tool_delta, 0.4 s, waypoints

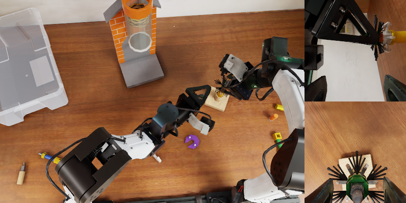R 250 753 360, -43 86 26, 52 0 86, 53. L 166 726 316, 76 8 65, -6 100 -5, 60. Camera 893, 0 93 37, 100 0 0

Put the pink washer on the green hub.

R507499478500499500501 L497513505491497500495
